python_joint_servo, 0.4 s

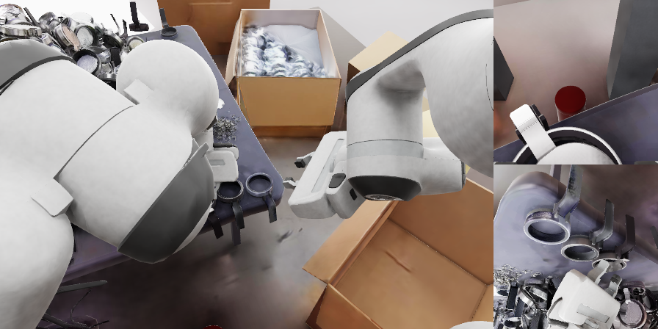R joints -52 -9 69 -153 111 135 84, 421 -116 185, 37 73 -57, -89 46 0, 44. L joints -55 50 41 -103 -41 95 -128, 456 104 42, -65 -3 -76, -2 100 -3, 61. Camera 32 -32 696, 62 2 -78, 2 -100 -1
right.servo_j([-0.907, -0.153, 1.201, -2.676, 1.932, 2.352, 1.459])
right.gripper.move(0.044)
left.servo_j([-0.960, 0.879, 0.719, -1.793, -0.723, 1.654, -2.229])
left.gripper.move(0.061)

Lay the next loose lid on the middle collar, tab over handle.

right.gripper.move(0.045)
left.servo_j([-1.070, 0.801, 0.784, -1.807, -0.568, 1.683, -2.087])
left.gripper.move(0.064)
